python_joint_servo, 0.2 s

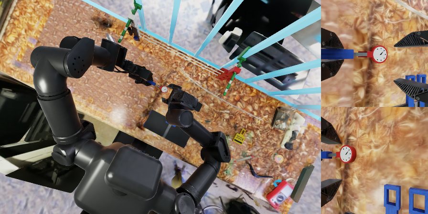R joints 128 -156 -115 -121 -163 -78 -77, 371 35 66, -3 42 -91, -100 -7 0, 66. L joints 48 157 -2 -113 80 -22 -15, 380 158 29, 4 -50 -87, -100 -7 0, 20. Camera 295 32 996, -1 -1 -100, 52 -86 0
right.servo_j([2.231, -2.726, -2.001, -2.117, -2.846, -1.358, -1.344])
right.gripper.move(0.066)
left.servo_j([0.844, 2.743, -0.039, -1.971, 1.394, -0.377, -0.256])
left.gripper.move(0.020)

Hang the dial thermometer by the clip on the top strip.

right.servo_j([2.246, -2.744, -2.008, -2.067, -2.850, -1.316, -1.326])
left.gripper.move(0.000)
